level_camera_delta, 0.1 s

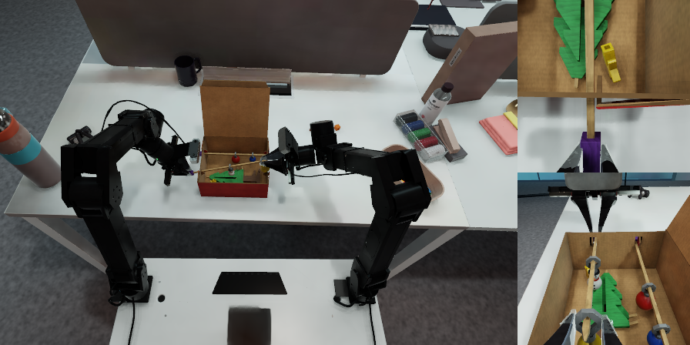R 37 740 516, -97 26 1, 2 1 100, 18. L -199 804 516, 50 87 1, 0 1 -100, 11. Camera 871, 2 84 54, 100 -3 0

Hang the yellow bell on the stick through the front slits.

R498501500500500500494 L500500500500500500489
